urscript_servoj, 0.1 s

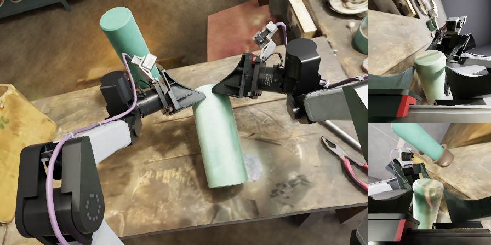R joints 7 110 53 49 -54 47, 418 -23 154, 48 88 -9, 48 -34 -81, 87. L joints -2 108 58 28 63 -36, 410 53 151, 39 -91 -17, -47 -35 81, 87. Camera 2 -5 701, 52 14 -84, -9 -97 -22
servoj([0.1302, 1.9234, 0.9179, 0.8555, -0.9386, 0.8208]) # right
rq_move(0) # right
servoj([-0.0407, 1.8880, 1.0063, 0.4945, 1.0938, -0.6214]) # left
rq_move(0) # left

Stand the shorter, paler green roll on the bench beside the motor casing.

servoj([0.1514, 1.8794, 0.9837, 0.8381, -1.0594, 0.7728]) # right
servoj([-0.0648, 1.8401, 1.0637, 0.4645, 1.1773, -0.5682]) # left
